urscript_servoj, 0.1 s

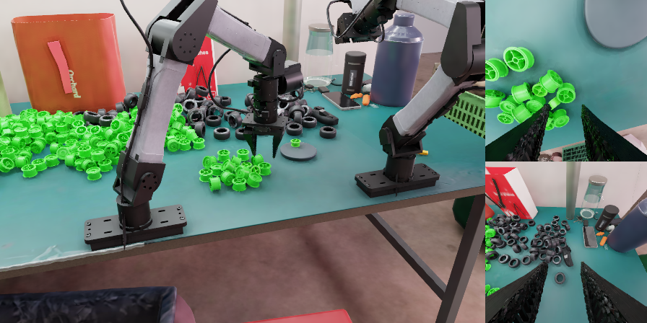R joints 1 55 60 -41 0 0, 306 -307 289, 81 1 -58, 0 -100 -1, 49. L joints -65 113 83 -60 0 -34, 153 -22 60, -1 0 -100, -53 -85 0, 49. Camera -727 307 547, 84 -26 -48, -30 -96 0
servoj([0.0092, 0.9599, 1.0539, -0.7109, 0.0008, 0.0068]) # right
rq_move(121) # right
servoj([-1.1416, 1.9758, 1.4557, -1.0514, 0.0046, -0.5879]) # left
rq_move(122) # left

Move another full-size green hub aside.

servoj([0.0093, 0.9593, 1.0486, -0.7087, -0.0022, 0.0092]) # right
rq_move(120) # right
servoj([-1.1464, 1.9810, 1.4494, -1.0365, -0.0094, -0.5913]) # left
rq_move(121) # left
